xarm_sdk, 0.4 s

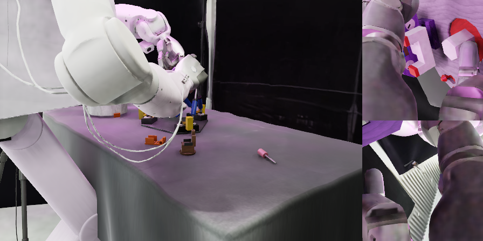R 373 -82 201, 40 90 -16, -88 33 -34, 50, tips -56 -67 199, -53 -126 198, -27 -78 95, -8 -80 90, 11 -87 79. L 412 38 190, -59 -42 -70, 80 -17 -57, 49, tips -55 65 196, -54 126 196, -30 81 94, -8 84 90, 10 90 79. Camera -225 -891 267, 58 78 -22, 80 -60 0
right.set_servo_cartesian([373.2, -81.7, 200.9, -115.3, 67.6, -47.8])
right.set_gripper_position(452)
right.move_thumb(-56.0, -66.6, 198.7)
right.move_index(-52.5, -126.4, 197.8)
right.move_middle(-26.8, -78.5, 95.3)
right.move_ring(-7.6, -80.4, 89.6)
right.move_little(11.1, -87.3, 79.4)
left.set_servo_cartesian([412.2, 37.8, 189.8, -140.5, 25.5, 97.8])
left.set_gripper_position(439)
left.move_thumb(-55.3, 65.4, 195.7)
left.move_index(-54.1, 125.7, 196.0)
left.move_middle(-29.5, 81.1, 93.9)
left.move_ring(-7.7, 83.8, 90.0)
left.move_little(9.9, 89.6, 79.0)

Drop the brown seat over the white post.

right.set_gripper_position(485)
right.move_thumb(-55.7, -67.1, 198.7)
right.move_index(-52.3, -125.9, 197.7)
left.set_servo_cartesian([439.7, 48.7, 216.2, -139.2, 25.8, 101.6])
left.set_gripper_position(469)
left.move_thumb(-55.2, 65.6, 195.7)
left.move_index(-53.9, 125.4, 196.0)
left.move_middle(-29.6, 81.2, 93.8)
